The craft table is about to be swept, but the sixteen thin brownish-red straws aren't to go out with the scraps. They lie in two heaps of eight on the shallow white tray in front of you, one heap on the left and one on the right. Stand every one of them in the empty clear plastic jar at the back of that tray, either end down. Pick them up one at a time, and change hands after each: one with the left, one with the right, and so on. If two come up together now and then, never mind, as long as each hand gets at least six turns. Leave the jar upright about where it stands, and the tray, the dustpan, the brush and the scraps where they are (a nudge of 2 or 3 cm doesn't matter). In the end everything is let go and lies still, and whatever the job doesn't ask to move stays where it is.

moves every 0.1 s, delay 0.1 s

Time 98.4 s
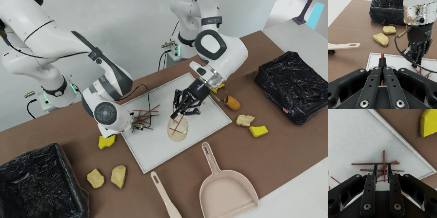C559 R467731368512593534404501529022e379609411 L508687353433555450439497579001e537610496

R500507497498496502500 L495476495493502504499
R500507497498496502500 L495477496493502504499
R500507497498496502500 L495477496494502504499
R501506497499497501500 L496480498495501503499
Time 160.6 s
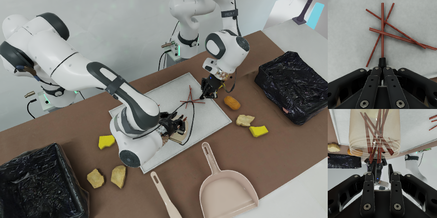C559 R517709370547552571417500555027e399628390 L549739411467594489468500595002e542606509

L502498501
L502498501
L502498501
L502498501
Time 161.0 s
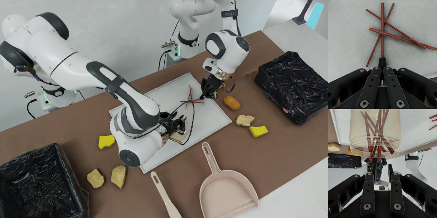C559 R517708370547552571417501555027e398628390 L549739411467594489468500595002e542606509

R499502501 L502498501
R499502501 L502498501
R496495501496497500500 L502498501
R494487501492494498500 L502498501
R489481502485489496500 L502491501500500499499
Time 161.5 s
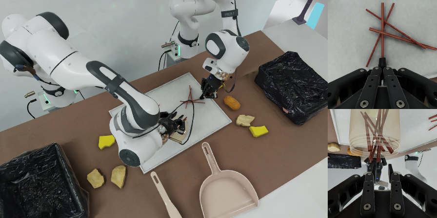C559 R517708370547553571416501555027e398627391 L549739411467594489468500595002e542606509

R486477504481485493500 L502484501501500498499
R483480505478481492500 L502471499503499490499
R480485506477479492500 L503460499506498483499
R478492506477478493500 L500445494509490480499
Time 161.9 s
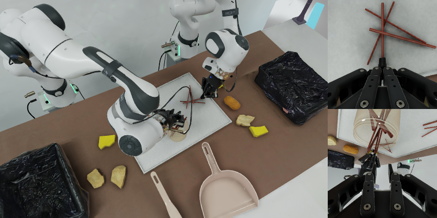C559 R514702370540564566410515541027e396623395 L550737411472596491468500595002e542606511

R478496505478477493500 L498435489509482479499
R478500504479476494500 L500432484507469485499
R478503504479476494500 L502434481504458491499
R479505503480475494500 L503442479502451500499
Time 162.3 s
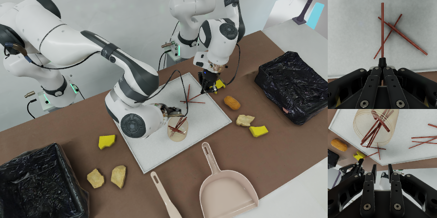C559 R506700372529577557405528511027e392618401 L547718406491599494445500583002e538605519

R479506504480474495500 L504449479501447506499
R479508504481473496500 L502456478501445511499
R479509504482473497500 L497460477501444516499
R479510503483473497500 L493463477502444520499
